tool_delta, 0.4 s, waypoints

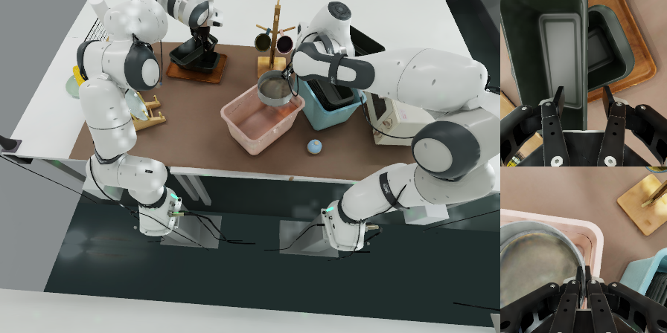R 147 701 729, -29 92 27, 64 -2 77, 6. L -232 790 1002, -20 96 19, 70 27 -65, 50. Camera 951, 1 91 42, 100 -1 0

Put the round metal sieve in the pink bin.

R525432500515502473494 L500500500500500500501
